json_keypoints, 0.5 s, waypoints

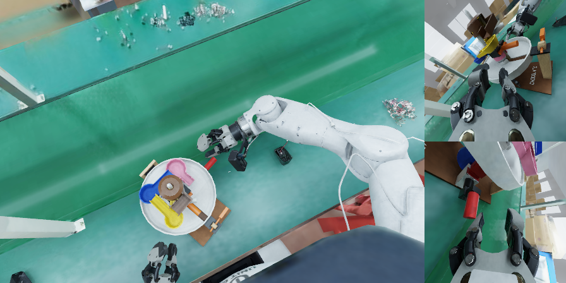R 450 -77 103, 0 94 -34, 51 29 81, 47. L 228 129 206, 84 -54 -4, -46 -66 -59, 20. Camera 216 4 910, 29 -14 -95, -44 -90 0
{"right": {"points": [450.0, -189.7, 143.9, 432.9, -86.6, 76.0, 467.0, -67.0, 130.3]}, "left": {"points": [127.0, 193.9, 210.2, 218.5, 115.5, 194.0, 236.6, 141.8, 217.4]}}

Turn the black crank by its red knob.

{"right": {"points": [420.0, -204.0, 141.7, 402.4, -101.1, 73.7, 436.7, -81.3, 127.8]}, "left": {"points": [127.4, 194.1, 210.4, 218.9, 115.5, 194.2, 237.1, 141.9, 217.8]}}
